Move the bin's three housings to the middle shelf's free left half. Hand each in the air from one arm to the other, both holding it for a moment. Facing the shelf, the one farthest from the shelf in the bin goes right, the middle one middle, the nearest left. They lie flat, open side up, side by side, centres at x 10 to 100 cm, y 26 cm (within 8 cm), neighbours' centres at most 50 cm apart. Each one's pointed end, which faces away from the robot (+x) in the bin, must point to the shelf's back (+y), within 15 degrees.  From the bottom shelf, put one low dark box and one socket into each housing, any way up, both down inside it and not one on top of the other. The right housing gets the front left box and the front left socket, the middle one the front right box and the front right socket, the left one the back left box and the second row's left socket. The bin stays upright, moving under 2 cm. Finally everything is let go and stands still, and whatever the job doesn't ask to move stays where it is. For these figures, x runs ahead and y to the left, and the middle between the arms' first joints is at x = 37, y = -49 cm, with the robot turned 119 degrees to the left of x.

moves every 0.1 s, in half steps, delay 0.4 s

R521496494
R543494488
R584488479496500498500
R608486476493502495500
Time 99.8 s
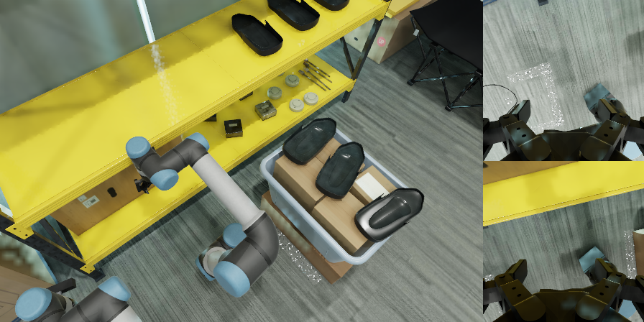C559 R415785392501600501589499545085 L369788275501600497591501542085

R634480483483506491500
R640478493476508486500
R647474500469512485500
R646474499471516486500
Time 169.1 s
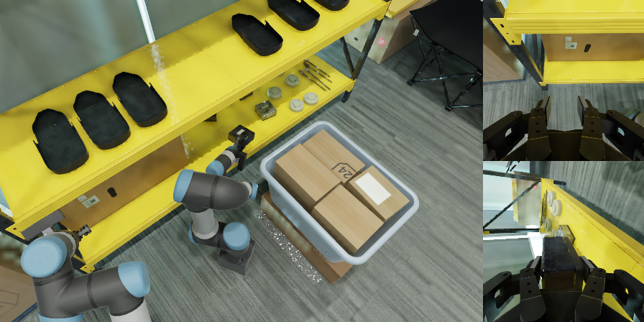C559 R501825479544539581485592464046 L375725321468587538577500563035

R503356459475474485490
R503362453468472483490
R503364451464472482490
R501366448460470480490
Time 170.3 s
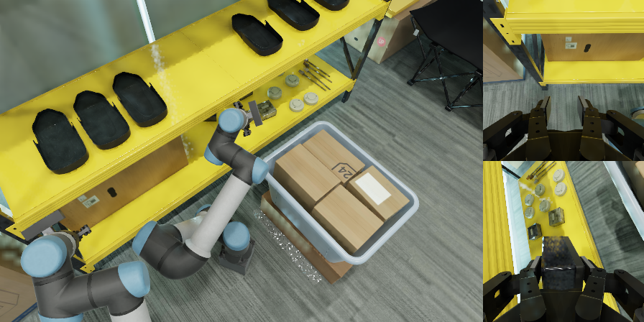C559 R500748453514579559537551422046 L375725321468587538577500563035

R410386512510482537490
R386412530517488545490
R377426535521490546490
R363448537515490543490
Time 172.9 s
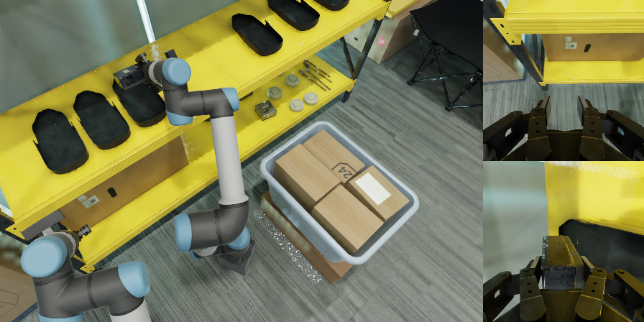C559 R407703465440557557535582455047 L375725321468587538577500563035

R478544532
R484542521
R490542512
R493542510
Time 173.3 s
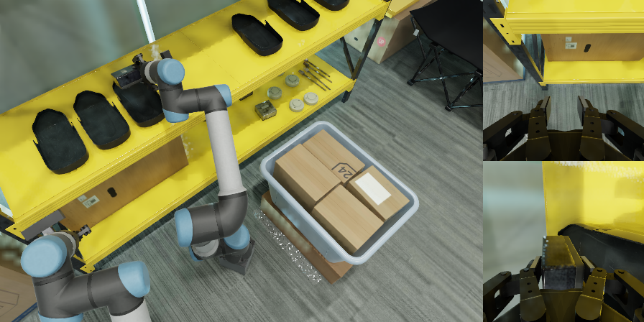C559 R399713475440557557535582455047 L375725321468587538577500563035

R494538505
R497532503
R499516496500494489516
R503502489502488479516
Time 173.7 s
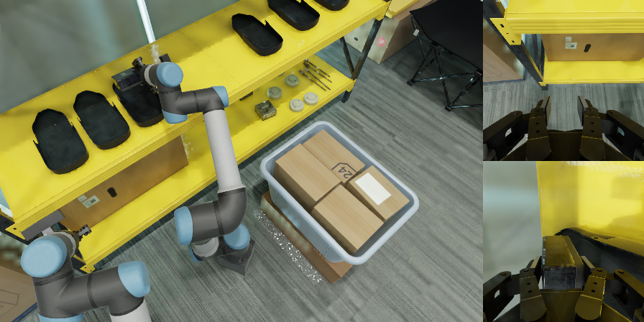C559 R397721479440557556536582455047 L375725321468587538577500563035

R500502489495490474532
R497516494488496478526
R499524493485500484522
R505524487488500487510
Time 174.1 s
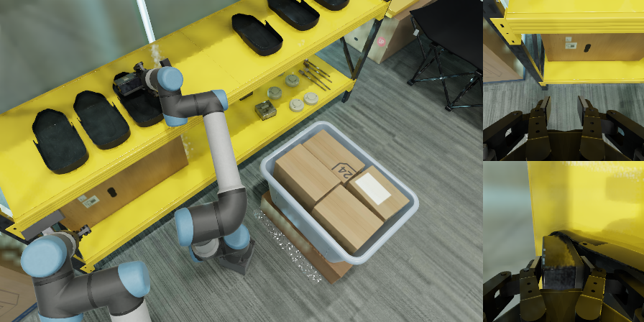C559 R397725478442560554542580456052 L375725321468587538577500563035

R514512479492500491506
R518500472495500494500
R522476471
R522458471
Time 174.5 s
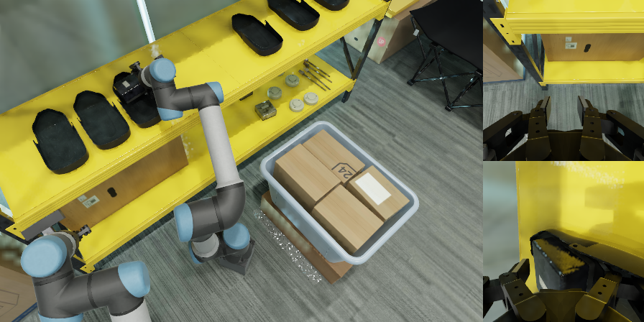C559 R397728477448570549551572452082 L375725321468587538577500563035

R513462482
R507480490
R500494497
R501496499
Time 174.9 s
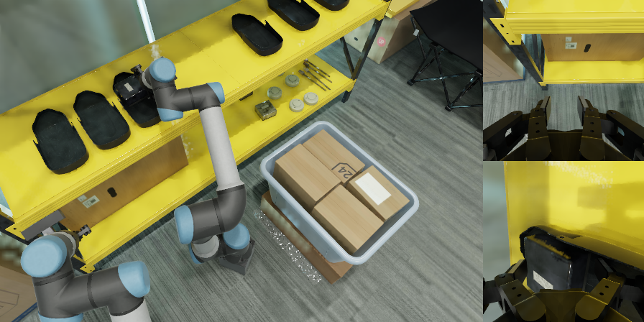C559 R400728473450573546553568449085 L375725321468587538577500563035

R501496499
R501496499
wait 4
R506478492
R513458485
R534432472499502499500
R548424466497504500500
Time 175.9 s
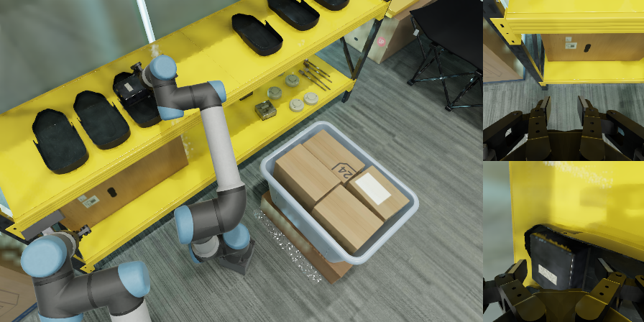C559 R401724471450573547553568450085 L375725321468587538577500563035

R588450462494512500500
R618484462490518501500
R642518462489526500500
R640526463489528500500
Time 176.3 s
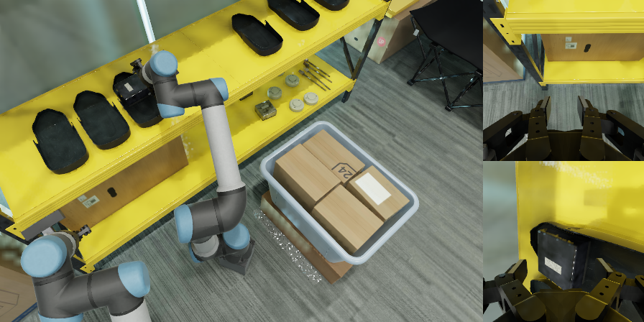C559 R405716467451573547553568449085 L375725321468587538577500563035

R639542464490532498500
R636550464490534498500
R633564467489538500500
R630572470489542500500
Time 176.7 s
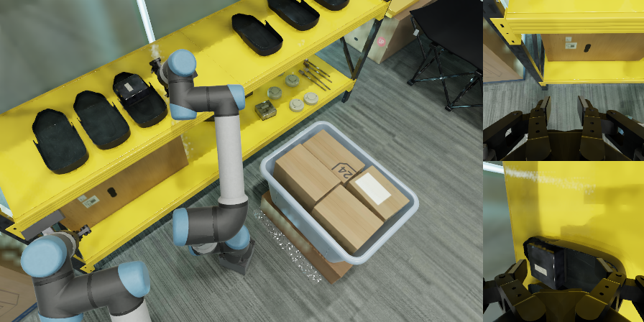C559 R429713459458576549545564438085 L375725321468587538577500563035

R624584475486546499500
R621590478486546499500
R611602484483546502500
R605610490484546504500
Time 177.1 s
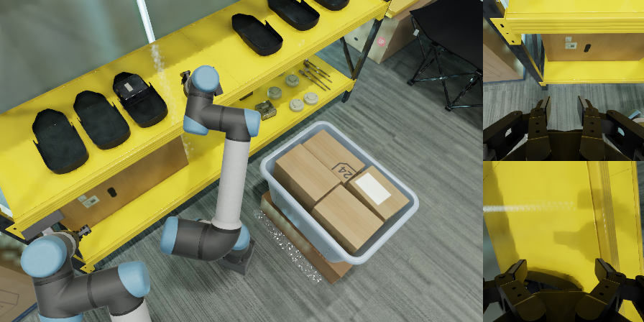C559 R450721454468579552532560427085 L375725321468587538577500563035

R589624505481544506500
R580630513480542508500
R558636531480536513478
R547636541482534519478
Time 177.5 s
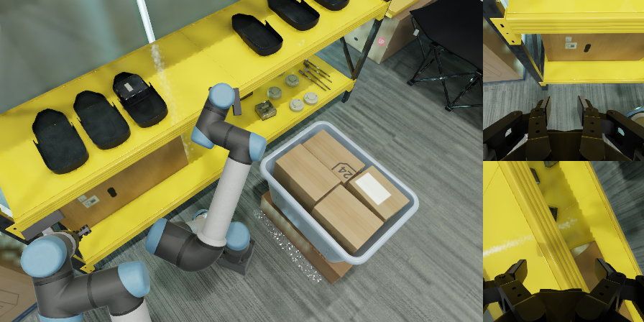C559 R473740450485585551506552415085 L375725321468587538577500563035

R526636558485530525481
R517636566486530529495
R503632579486530535500
R495628586487530539500
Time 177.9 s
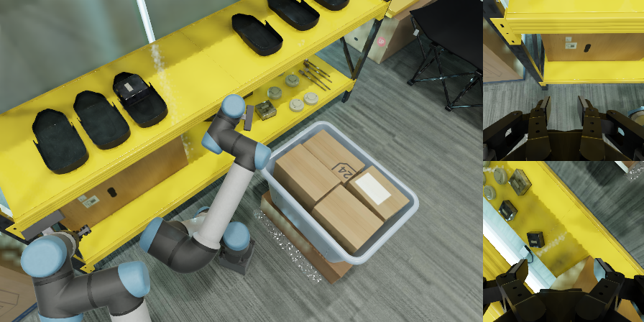C559 R485763454490589544481542411068 L375725321468587538577500563035

R485622593486530543500
R479620595487530545500
R473614601484530547500
R468610603483530549500
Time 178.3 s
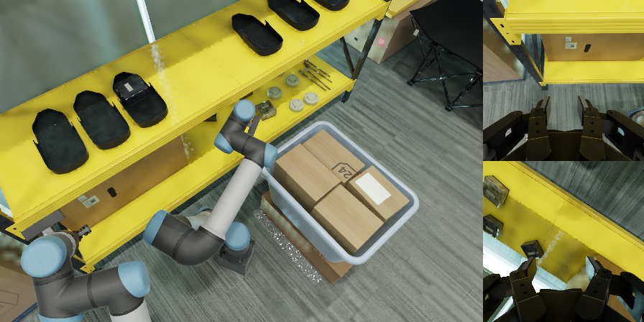C559 R487786467479590540457528414063 L375725321468587538577500563035

R463604608477530549500
R460600607474528549500
R458596610469526540500
R455590613466524531500
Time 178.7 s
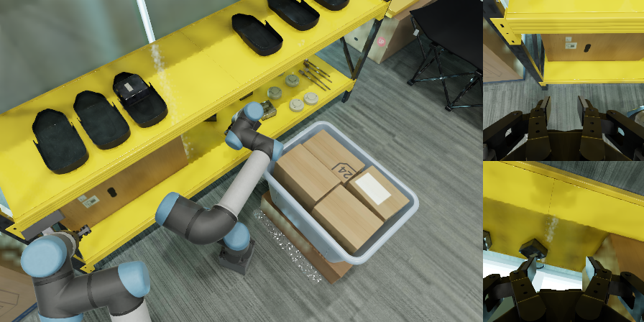C559 R483804482464585538439509422063 L375725321468587538577500563035

R452586616461524517500
R450582617459522508500
R449578618456522494500
R447574620458522487500
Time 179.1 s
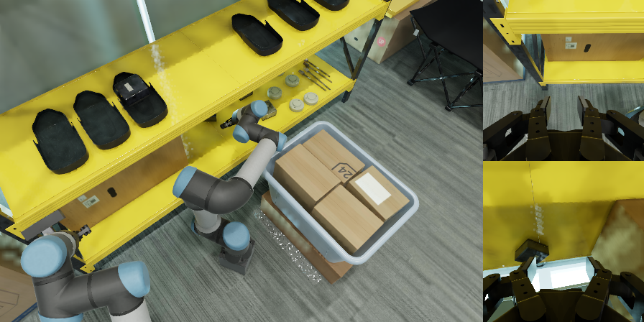C559 R475823505446579531427475437063 L375725321468587538577500563035

R447568622460526477500
R446566624463526472500
R446562627469528466500
R447560628472528464500
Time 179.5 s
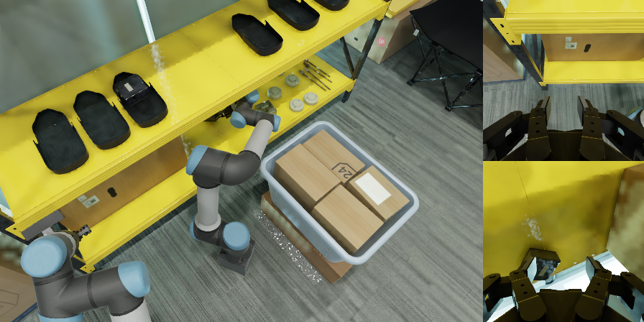C559 R467836526450585517419461456063 L375725321468587538577500563035

R448552627479530462500
R450548625486530461500
R456540609494526464500
R462534595500524470500
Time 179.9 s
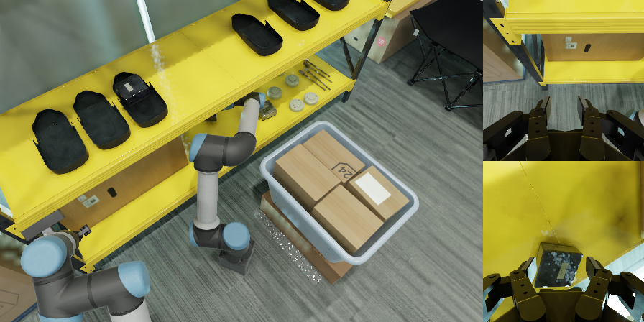C559 R458845546467594507408470476063 L375725321468587538577500563035

R473526565501518477500
R480524549502514485500
R489518521500506492500
R494514508
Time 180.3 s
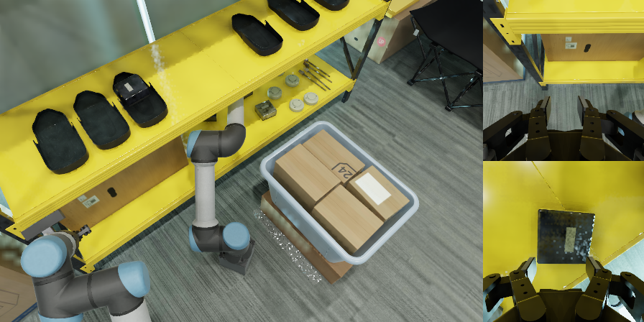C559 R449851570493600504400493497063 L375725321468587538577500563035

R499512499
R497508500
R499510499
R499510499
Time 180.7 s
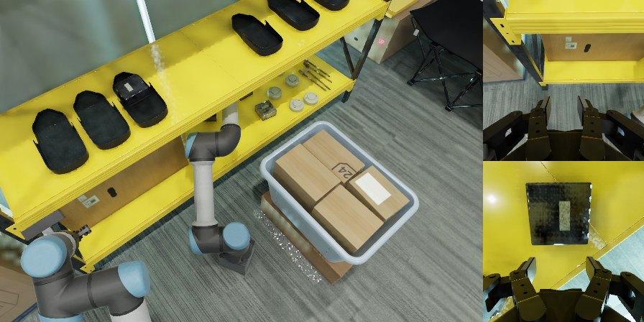C559 R447853576500600506400500503063 L375725321468587538577500563035

R500508500
hold
hold
hold
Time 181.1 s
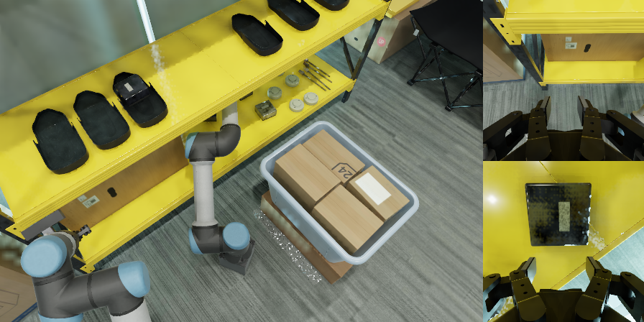C559 R447854576500600506400500503063 L375725321468587538577500563035

hold
R502522511506500500500
R505542523511500500500
R506562527514500501500
R506560521513500499500
R505562512507500499500
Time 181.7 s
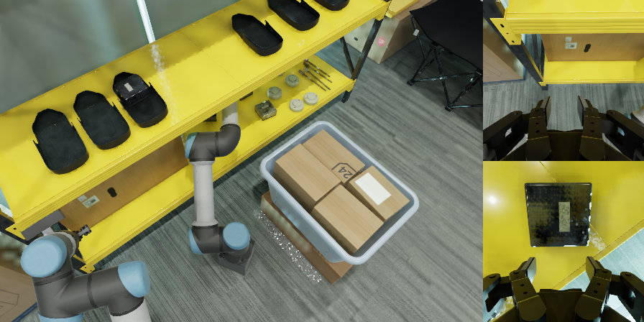C559 R447855576500600506400500503063 L375725321468587538577500563035

R504562504
R503544489
R502528476500498500500
R496508460499484501500
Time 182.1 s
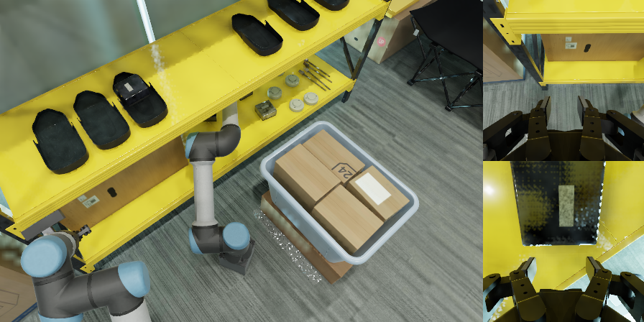C559 R447867580501599514400500503063 L375725321468587538577500563035

R488496454499472501500
R485488448497460500500
R485486446497458500500
R490486442497456500500
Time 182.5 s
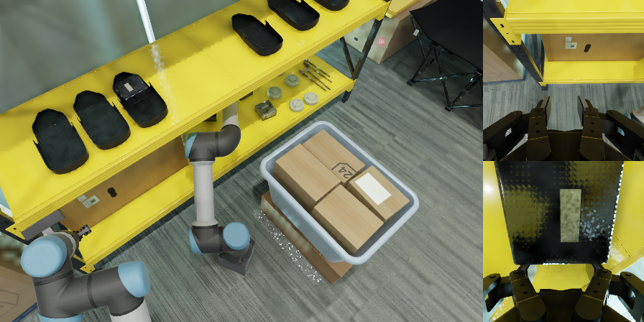C559 R447874577500599513400500500063 L375725321468587538577500563035

R490486439497456500500
R500486435499458499500
R505486432499460499500
R520486430499472499500
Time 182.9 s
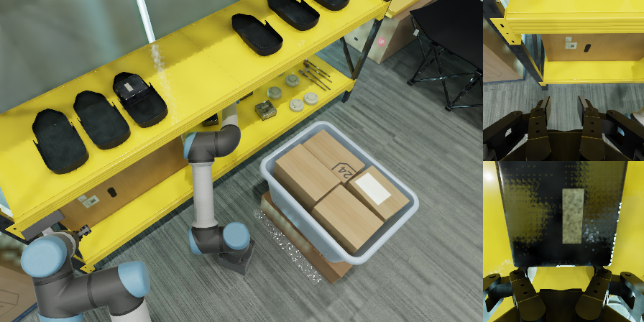C559 R445875568498599510402500478063 L375725321468587538577500563035

R527486432496482498500
R538486432496494498500
R542486431
R547486427497500497500
